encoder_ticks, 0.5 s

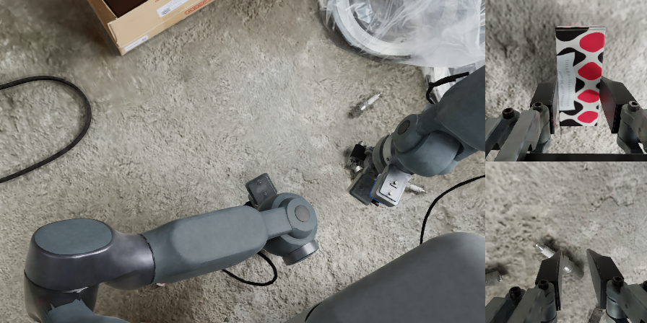R joints -2 39 -104 102 -3 -24 -9, 240 -209 65, 15 20 -97, 83 51 23, 24. L joints 11 -79 93 -87 -140 -11 -56, 209 -24 33, 4 -1 -100, 0 -100 1, 33. Camera 140 84 1476, 15 -8 -99, -48 -88 0
2029,2492,863,3209,2015,1775,1945,24,2178,1147,3101,1063,461,1922,1409,33

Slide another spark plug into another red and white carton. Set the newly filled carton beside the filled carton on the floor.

1973,2428,887,3228,2089,1707,1952,24,2190,1154,3087,1064,470,1928,1401,29
